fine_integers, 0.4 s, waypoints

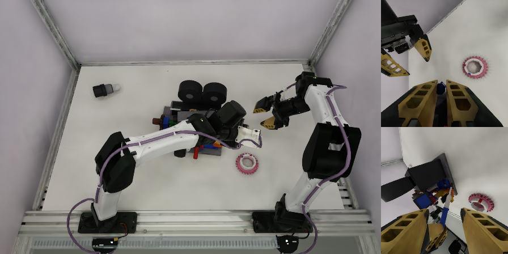R 334 -239 166, 9 72 -68, -45 -58 -68, 53. L 263 -177 175, 30 -65 -70, -81 22 -54, 15. Camera -159 -4 966, 49 2 -87, 0 -100 -2
33400,-23923,16624,-22523,5859,1318,5293,26255,-17674,17503,15072,-23652,11641,1470

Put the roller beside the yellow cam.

33119,-22936,17133,-22986,3602,-1146,7020,21895,-15155,25363,15907,-21588,10605,0
